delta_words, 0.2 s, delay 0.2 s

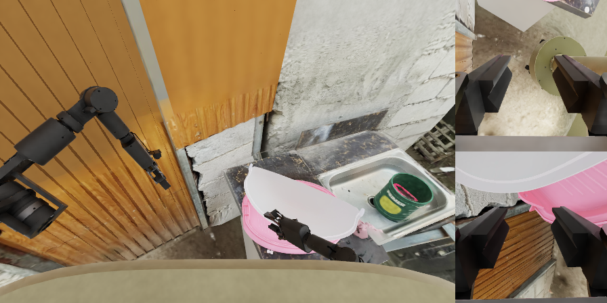R 169 850 380, -43 66 61, 35 75 -56, 42. L -228 642 433, 37 92 -14, 50 -32 -80, 41. Base. Camera 1018, 0 74 67, 100 0 0

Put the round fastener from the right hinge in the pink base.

R right 0 tipaway 0 open 2 L right 0 open 2 B499504522
